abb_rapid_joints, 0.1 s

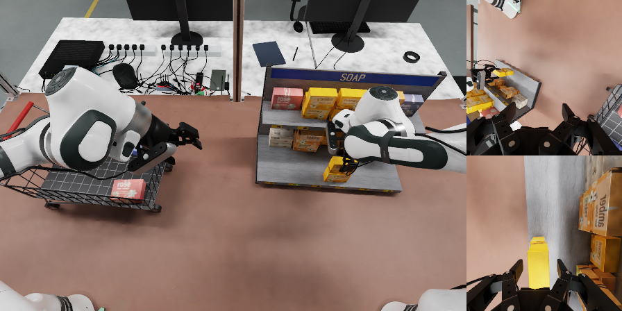R joints -14 8 30 -128 -7 134 -66, 516 -386 157, 0 -1 -100, 100 -6 0, 68. L joints -27 -22 -12 -133 -30 133 142, 390 143 392, 13 -48 -87, -24 84 -50, 89. Camera -6 10 1011, 54 1 -84, 2 -100 0
T_ROB_R: MoveAbsJ [-14.2,7.8,29.7,-127.6,-6.6,134.0,-66.3], vmax, fine, tool0;
T_ROB_R: g_MoveTo 67.8;
T_ROB_L: MoveAbsJ [-26.7,-21.6,-11.9,-132.8,-30.0,133.2,141.8], vmax, fine, tool0;
T_ROB_L: g_MoveTo 89.2;

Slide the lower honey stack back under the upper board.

T_ROB_R: MoveAbsJ [-14.5,5.4,30.1,-127.2,-4.9,131.9,-67.3], vmax, fine, tool0;
T_ROB_R: g_MoveTo 68.2;
